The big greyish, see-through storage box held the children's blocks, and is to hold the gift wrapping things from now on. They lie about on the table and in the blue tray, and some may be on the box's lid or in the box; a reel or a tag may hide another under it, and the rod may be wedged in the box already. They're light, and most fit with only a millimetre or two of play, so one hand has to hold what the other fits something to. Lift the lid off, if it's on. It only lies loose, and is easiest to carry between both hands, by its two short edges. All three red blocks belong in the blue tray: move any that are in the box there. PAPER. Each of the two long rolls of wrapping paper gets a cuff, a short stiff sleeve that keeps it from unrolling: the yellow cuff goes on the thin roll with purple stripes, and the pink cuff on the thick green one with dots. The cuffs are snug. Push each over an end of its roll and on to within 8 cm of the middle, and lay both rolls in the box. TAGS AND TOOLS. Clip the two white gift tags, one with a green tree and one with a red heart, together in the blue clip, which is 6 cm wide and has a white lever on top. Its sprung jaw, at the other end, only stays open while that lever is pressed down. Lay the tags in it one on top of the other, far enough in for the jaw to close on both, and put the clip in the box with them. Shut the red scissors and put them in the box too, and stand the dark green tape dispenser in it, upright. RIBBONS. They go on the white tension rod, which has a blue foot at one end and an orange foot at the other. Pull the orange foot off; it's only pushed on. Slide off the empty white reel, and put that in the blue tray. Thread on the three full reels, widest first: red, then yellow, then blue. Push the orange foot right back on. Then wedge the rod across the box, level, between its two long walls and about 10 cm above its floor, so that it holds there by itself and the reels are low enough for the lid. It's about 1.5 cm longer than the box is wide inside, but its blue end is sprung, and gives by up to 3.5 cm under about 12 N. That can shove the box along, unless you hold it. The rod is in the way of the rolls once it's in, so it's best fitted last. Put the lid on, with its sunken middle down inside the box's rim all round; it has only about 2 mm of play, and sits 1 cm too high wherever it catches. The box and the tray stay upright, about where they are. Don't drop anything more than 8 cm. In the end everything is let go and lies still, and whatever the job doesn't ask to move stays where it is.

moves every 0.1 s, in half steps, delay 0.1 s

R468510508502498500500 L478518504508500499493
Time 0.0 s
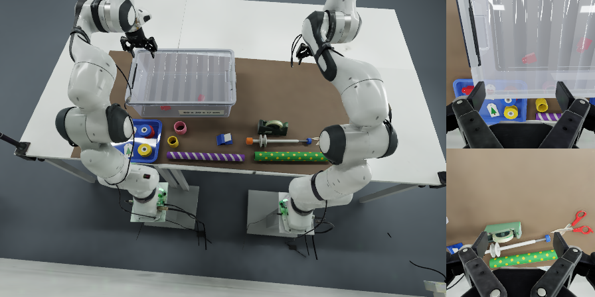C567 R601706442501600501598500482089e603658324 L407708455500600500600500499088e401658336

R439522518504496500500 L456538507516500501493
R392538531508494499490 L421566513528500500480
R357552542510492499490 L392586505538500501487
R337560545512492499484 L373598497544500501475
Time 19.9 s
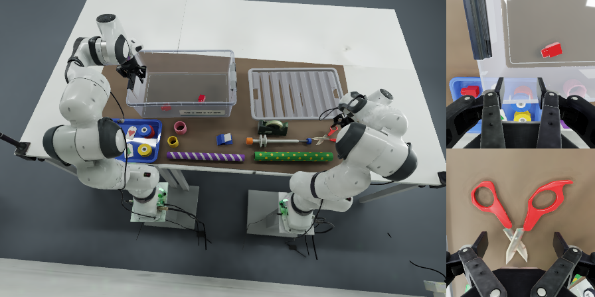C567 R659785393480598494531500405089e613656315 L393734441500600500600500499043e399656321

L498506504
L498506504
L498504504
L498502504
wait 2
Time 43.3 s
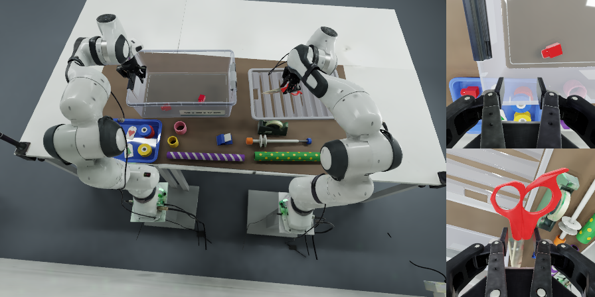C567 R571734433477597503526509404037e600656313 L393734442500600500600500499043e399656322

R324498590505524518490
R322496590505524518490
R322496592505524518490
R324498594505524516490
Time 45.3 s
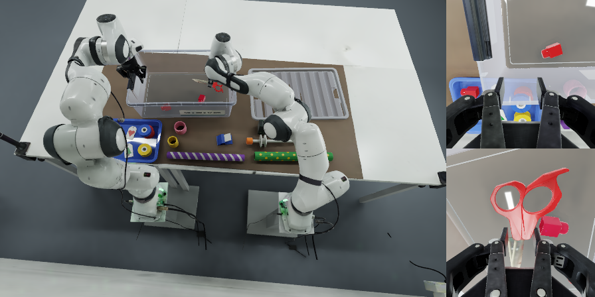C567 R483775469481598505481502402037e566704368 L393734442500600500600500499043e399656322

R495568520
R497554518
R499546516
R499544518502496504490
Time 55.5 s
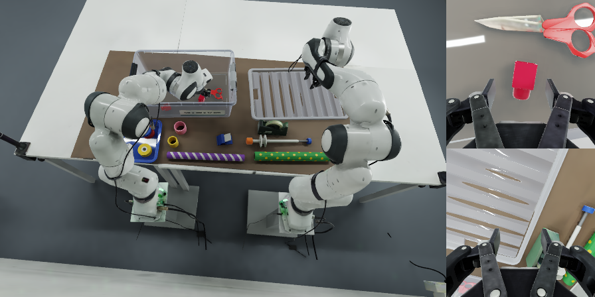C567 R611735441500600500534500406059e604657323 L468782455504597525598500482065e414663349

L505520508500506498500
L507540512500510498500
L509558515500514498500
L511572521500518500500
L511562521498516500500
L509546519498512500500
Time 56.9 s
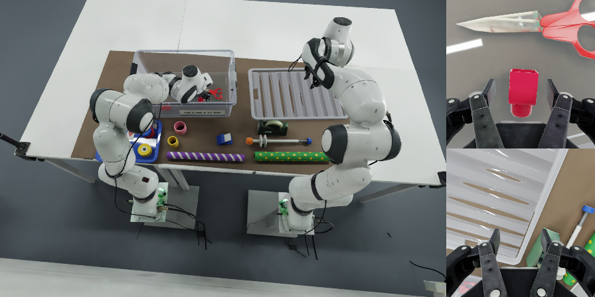C567 R611735441500600500534500406059e604657323 L469791457507597524596500474065e415667355

L502500502500500500460
L500496500500500500460
L498494498500500500464
L498496496500500500468
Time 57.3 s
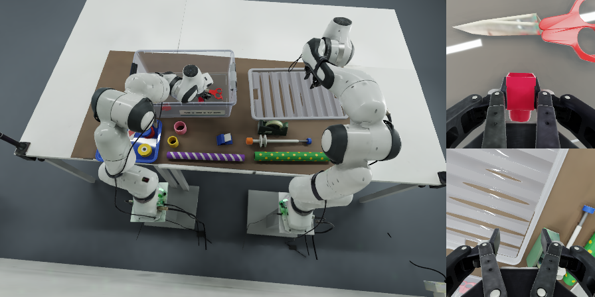C567 R611735442500600500534500406059e604657323 L470792458507597525596499474032e415667356

L498496496500500500468
L498496496500500500468
L498496496
L498496496
L498496496
L498496496
L498496496
L498496496
L498496496
L498498494
L498498494
L498500494
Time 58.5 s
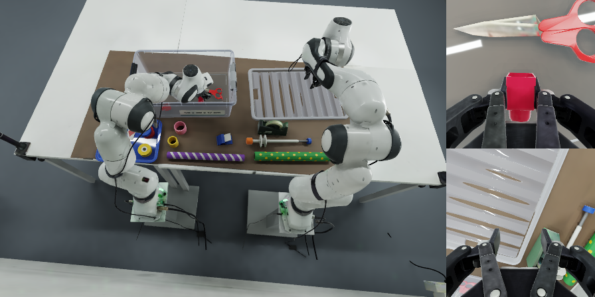C567 R611735442500600500534500406059e604657323 L470791458507597525596499473032e415667356

L498500494
L498500496
hold
hold
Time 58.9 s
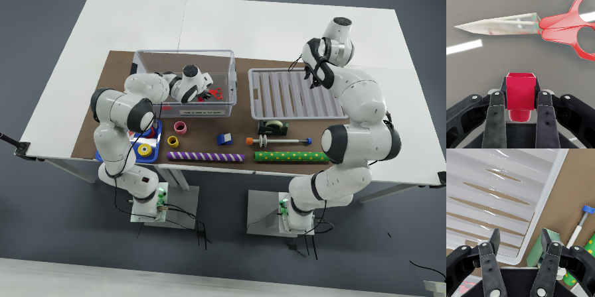C567 R611735442500600500534500406059e604657323 L469791457507597525596500473032e415667356

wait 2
L498468498
L494436496500502500490
L471392482498510502490
L450360467498516502490
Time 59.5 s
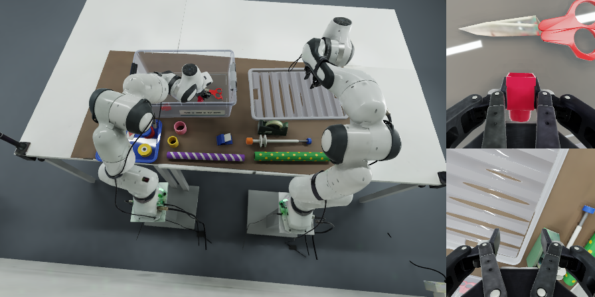C567 R611735442500600500534500406059e604657323 L469785457508597525596499472032e413664351

L429342453498522502490
L416338442498524502490
L407344432498526502490
L405352430498528502490
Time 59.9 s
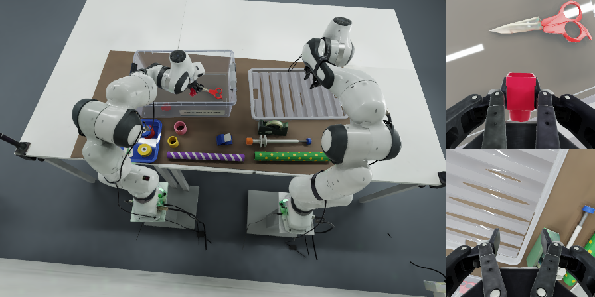C567 R611735442500600500534500406059e604657323 L458761452510597523592500460031e408659334

L395368425498530502490
L386384424498530500490
L372412417498532498490
L364434411498532498490
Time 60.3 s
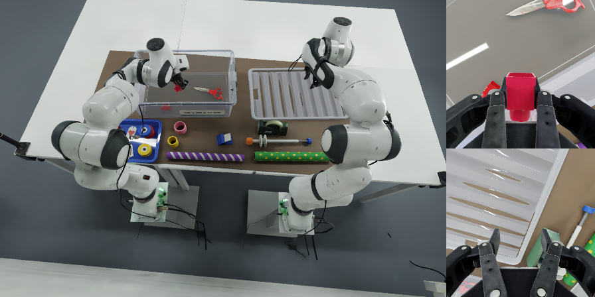C567 R611735442500600500534500406059e604657323 L440742441511597520584501445031e402657314

L357462406498530496490
L355480402500528496490
L355492400500528496490
L355498400500528496490
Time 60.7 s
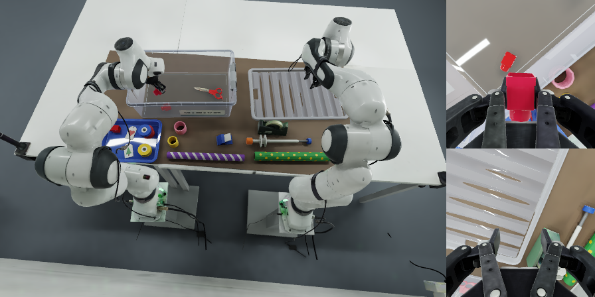C567 R611735442500600500534500406059e604657323 L417738428515598516574500433031e396659298

L353498400502528498490
L349496402502530500490
L345502402502530502490
L345508404502530502490
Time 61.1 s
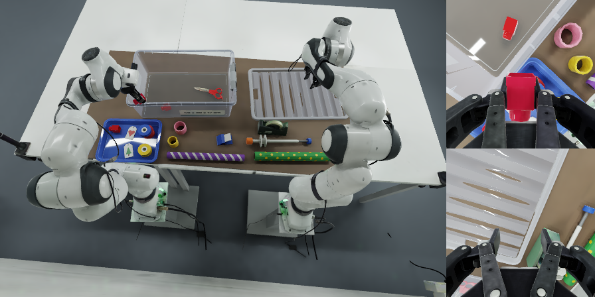C567 R611735442500600500534500406059e604657323 L395738413520597513562498422031e392664285

L347530408502530502490
L352550412502530502490
L364578419502530502490
L375600424502530502490
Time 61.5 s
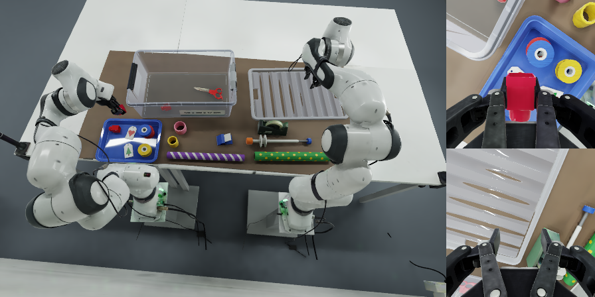C567 R611735442500600500534500406059e604657323 L372744400522597511549499413031e390668277

L391618435502530502490
L400626447502528502490
L411624458502524502490
L413620466500520504490
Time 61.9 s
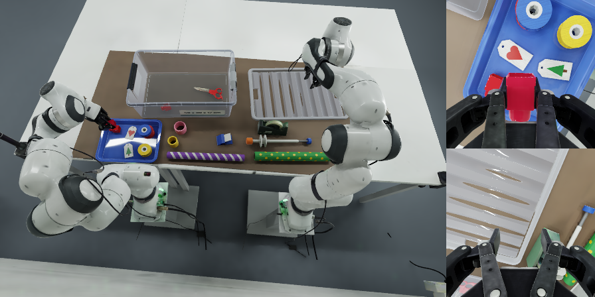C567 R611735442500600500534500406059e604657323 L359762389527596509534500406031e387669276

L422610475498516506490
L429602481496514506490
L441588488495510508490
L449578493493506509490
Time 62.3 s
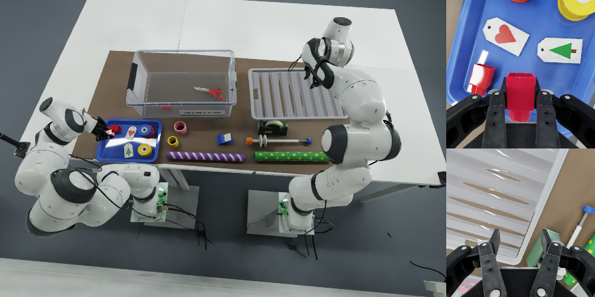C567 R611735442500600500534500406059e604657323 L352776385529595510527502404031e384668280

L458568499493504509490
L464564500493502509490
L466560502495500508490
L468560502495500508490
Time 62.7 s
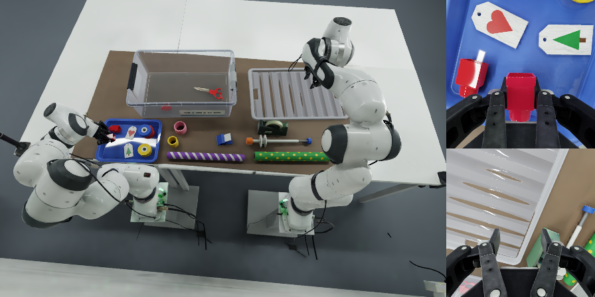C567 R611735442500600500534500406059e604657323 L351785385529595508525501403031e381665286

L470544502495500508490
L472530500495500508490
L472516502495500508490
L470510502497498508490
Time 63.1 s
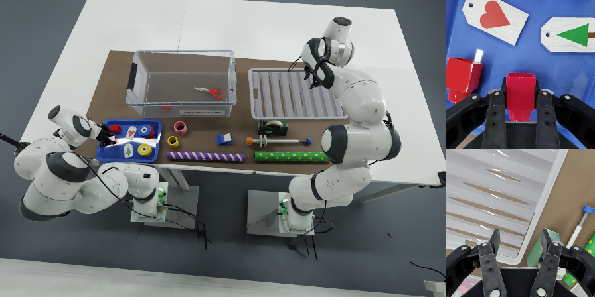C567 R611735442500600500534500406059e604657323 L351789384528596507525500403031e380664289

L470508504496498506490
L470508502496498506490
L474508502496500506490
L478506502496500506490
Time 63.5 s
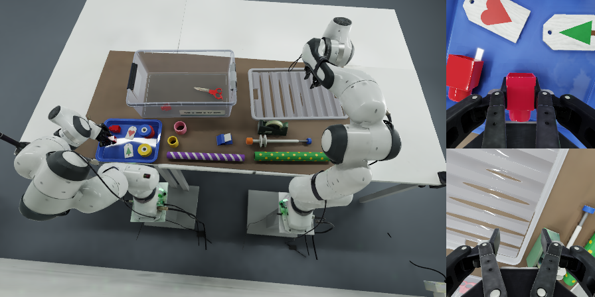C567 R611735442500600500534500406059e604657323 L349790385527596508526501403031e380664291

L484502501496500504522
L490500501498500502522
L496498500498500502522
L500498498500500500517
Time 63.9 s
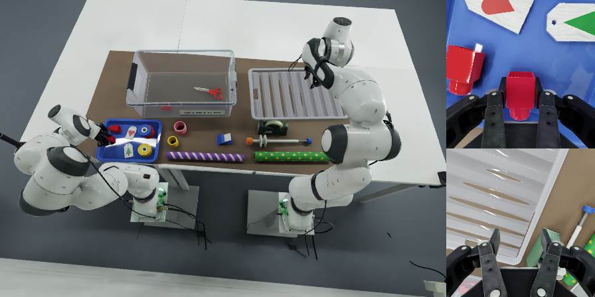C567 R611735442500600500534500406059e604657323 L347791385525597506525500403048e380663293

L504498498500500500505
L504498498
L504498498
L506498500
L506498500
L506498500
L506498500
L506498500
L506498500
L506498500
L506498500
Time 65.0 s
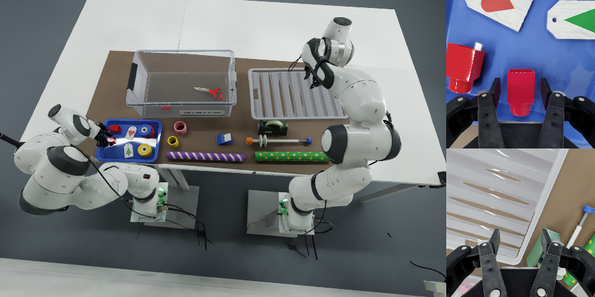C567 R611735442500600500534500406059e604657323 L347791385525597506525499403053e380663293

L504498500
L504496500
hold
hold
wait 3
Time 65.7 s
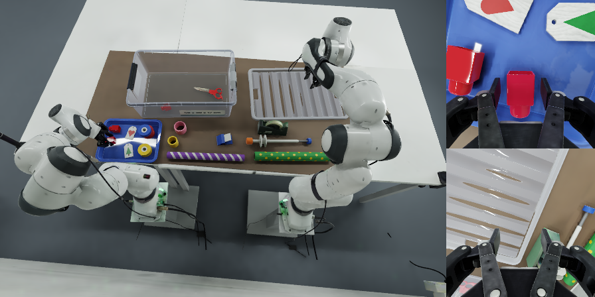C567 R611735442500600500534500406059e604657323 L347791385525597506525499403053e380663293

hold
hold
hold
hold
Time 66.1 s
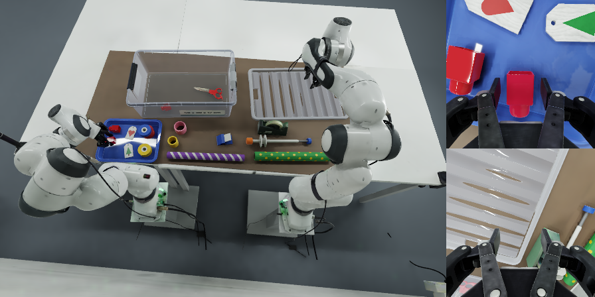C567 R611735442500600500534500406059e604657323 L347790385525597506525500403053e380663292

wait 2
L496472500
L494440502
L509396517498498506500
L526364534499496512500
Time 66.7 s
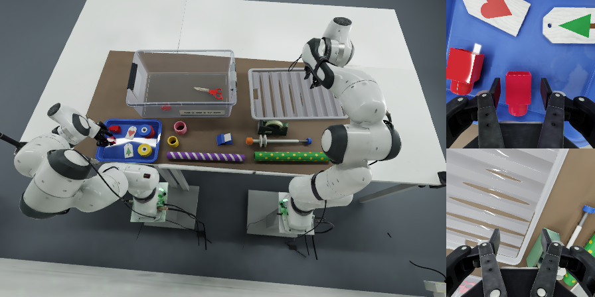C567 R611735442500600500534500406059e604657323 L348785385524597504525498403053e382664288

L549346549497496518500
L564344554495498520500
L572352557494498522500
L574358561493500521500
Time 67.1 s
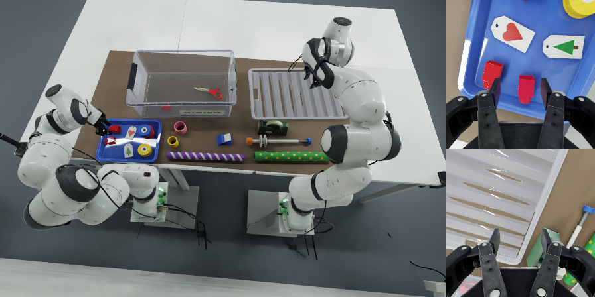C567 R611735442500600500534500406059e604657323 L356761392514599503527499404053e387667281

L587374574491500521500
L602388587491500519500
L622414606489500517500
L634436619489502517500
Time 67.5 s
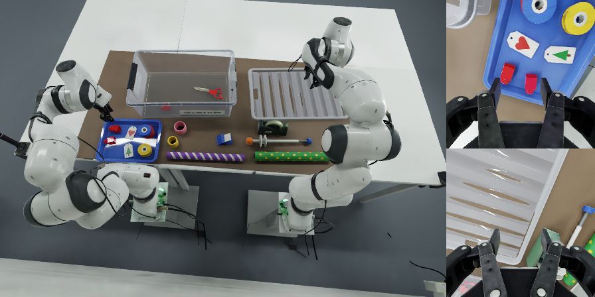C567 R611735442500600500534500406059e604657323 L368741400498600502530502405053e389666282

L643470632485502515500
L648496642483500513500
L652514648481500513500
L653524650479500513500
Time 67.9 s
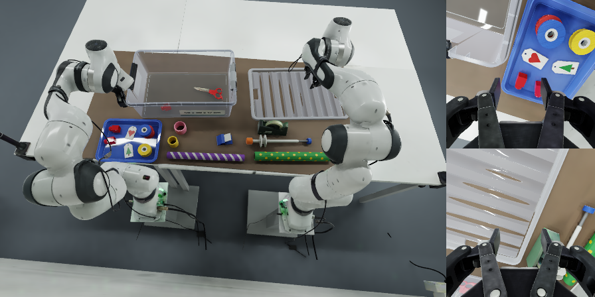C567 R611735442500600500534500406059e604657323 L385734415486599501531505405053e392661295

L657526650479500513500
L659526649481500511500
L660536645481500513500
L660548641481500515500
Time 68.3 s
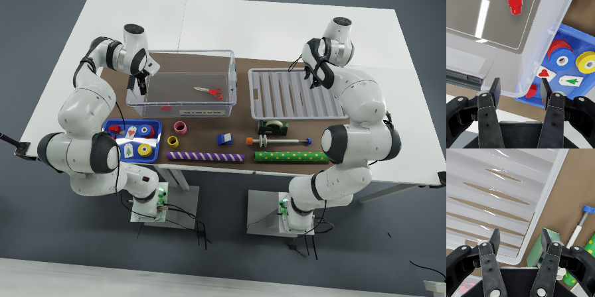C567 R611735442500600500534500406059e604657323 L405734433476597496532504405053e399657318

L644592616479500521500
L627630596480500527500
L590670556480500527500
L562694522482500525500
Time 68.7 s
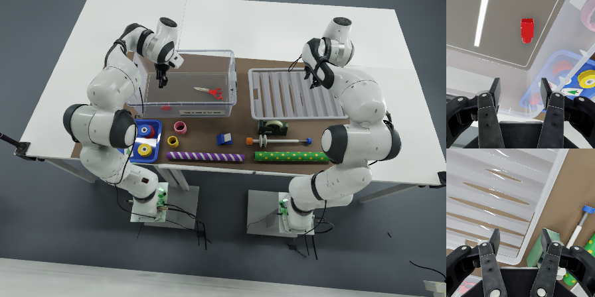C567 R611735442500600500534500406059e604657323 L421745446464593490534503406053e407659339

L534698498483502521500
L521694487487504517500
L509666483491504511500
L503640482492506505500
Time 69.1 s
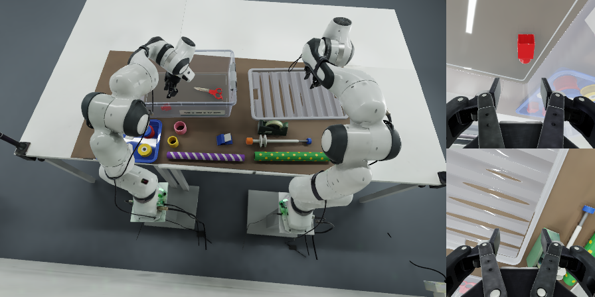C567 R611735442500600500534500406059e604657323 L422769444454587484536502407053e412664350

L507598489494506500500
L512566497496506498500
L516546503498506498500
L518540505498504498500
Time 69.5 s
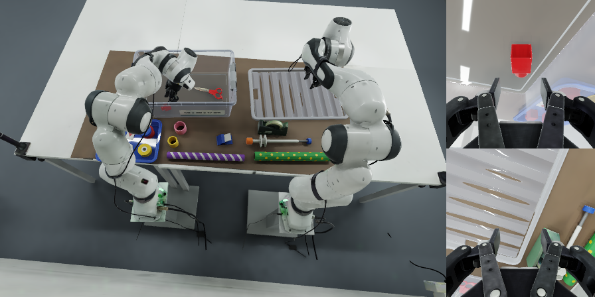C567 R611735442500600500534500406059e604657323 L421776442452586483535501407053e413665353

L518540503498504496500
L518540503496504496500
L518540501496504498500
L516532501496504498500
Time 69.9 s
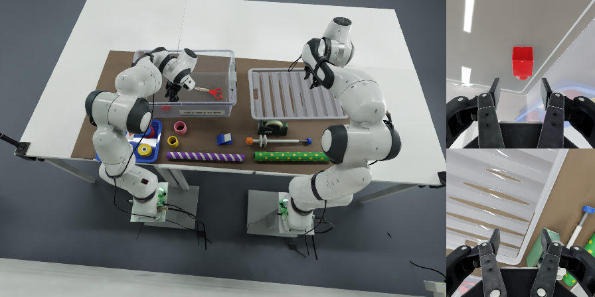C567 R611735442500600500534500406059e604657323 L421778443453587484535502406053e414665353

L512522501
L506510502
hold
L500492504
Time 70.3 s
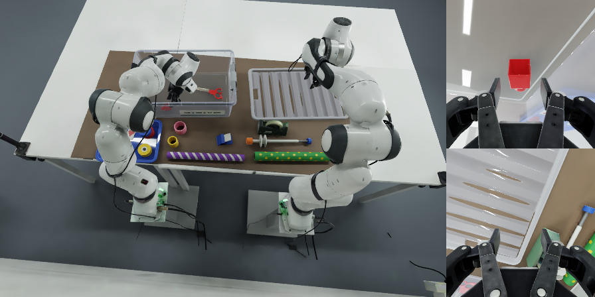C567 R611735442500600500534500406059e604657323 L423782442452586483533500406053e415667355

L502490502
L502492500
L504494498
L502496494
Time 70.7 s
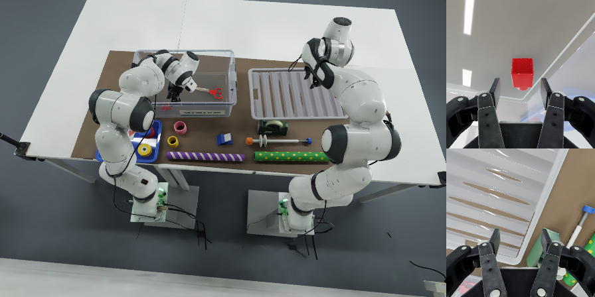C567 R611735442500600500534500406059e604657323 L423781443452587484533501406053e415667355

L502498494
L502498494
L500498494
L500498494
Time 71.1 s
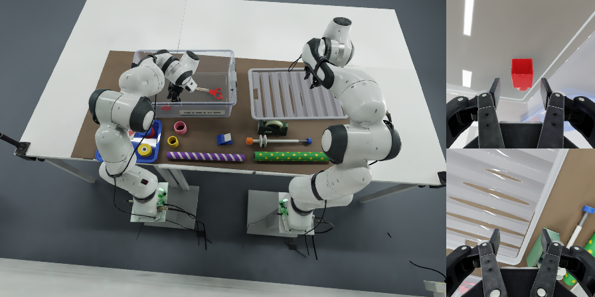C567 R611735442500600500534500406059e604657323 L423781443453587484533500406053e415667355

L500496494
L498496496
L498496496
L500496498
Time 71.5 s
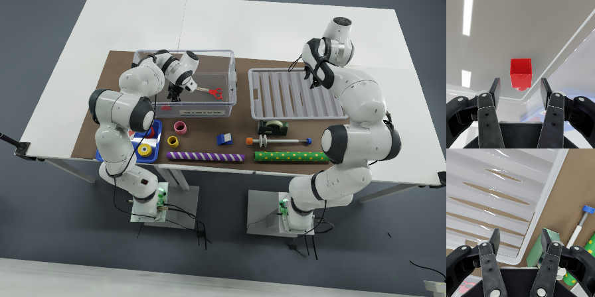C567 R611735442500600500534500406059e604657323 L423781443453587483533500406053e415667355

hold
hold
hold
hold
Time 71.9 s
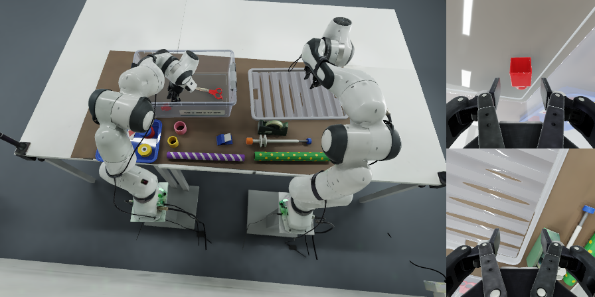C567 R611735442500600500534500406059e604657323 L423781443453587483533500406053e415666355

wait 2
L492516497
L484528495
L475542492
L470552494
L470556498
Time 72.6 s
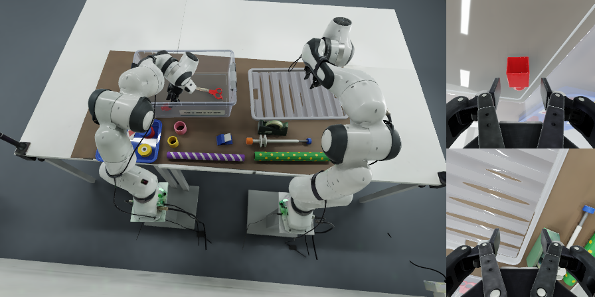C567 R611735442500600500534500406059e604657323 L421783441453586482534499406053e414666355

L470556502
L476544508
L485532511
L489524515
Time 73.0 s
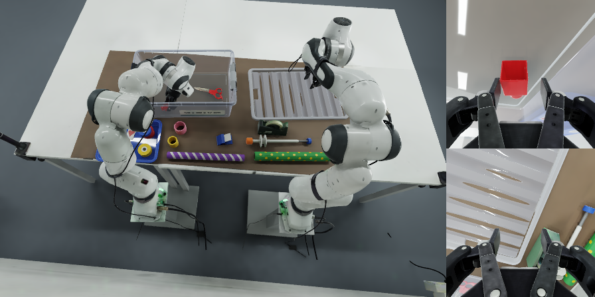C567 R611735442500600500534500406059e604657323 L418788439454587481535498406053e414667356

L493520517
L491516515
L491512513
L495506508
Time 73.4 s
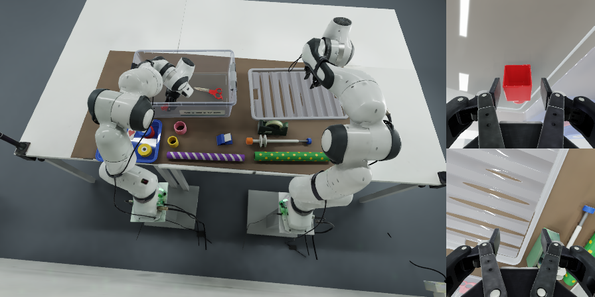C567 R611735442500600500534500406059e604657323 L418790441454587483533499406053e414667356

L498500504
L502496502500500502460
L502496502500500500460
L502496502500500500460
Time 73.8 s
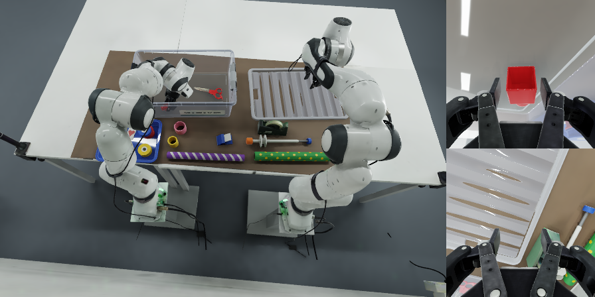C567 R611735442500600500534500406059e604657323 L417791441453587483533499405038e414667357

L502496502500498500461
L500496500500498500468
L500496500500498500468
L500498498500500500468
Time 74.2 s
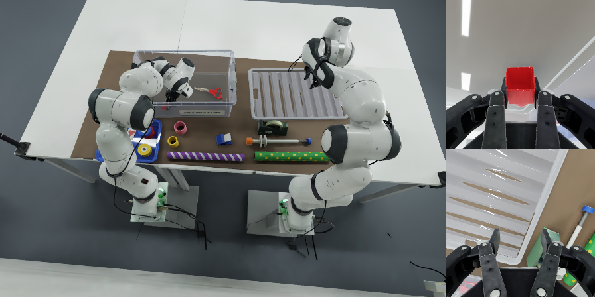C567 R611735442500600500534500406059e604657323 L417791441453587483533500406032e414667357

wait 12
L500466500
L500432502
L501382512500496500490
L502344522500494498490
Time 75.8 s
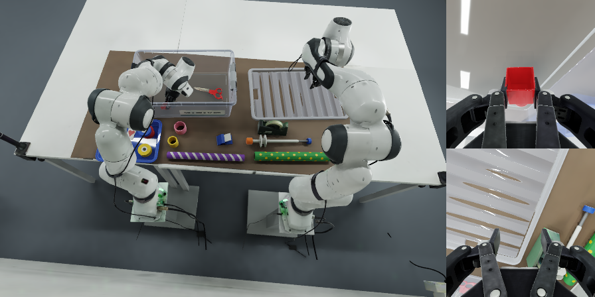C567 R611735442500600500534500406059e604657323 L417785441452586483534500406032e413666355

L504320532500494496490
L506316536500494494490
L499322520497492492490
L490332507495490490490
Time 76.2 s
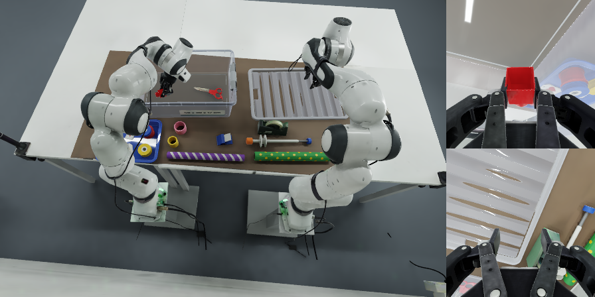C567 R611735442500600500534500406059e604657323 L415756446450585483538504408032e411663349

L463368464495488488490
L439400428495488486490
L416446389495490486490
L404476362495492486490
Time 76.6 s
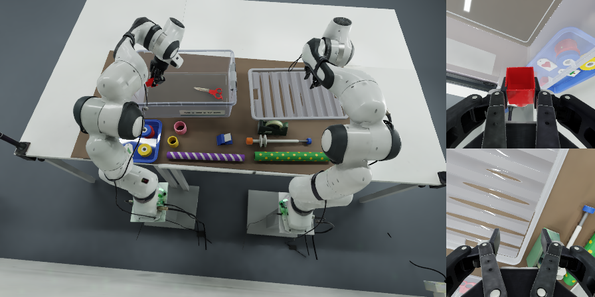C567 R611735442500600500534500406059e604657323 L405736441451584478545504411032e407660341

L401500344497492486490
L401510336497494488490
L401514336501496488490
L399514343503498488490
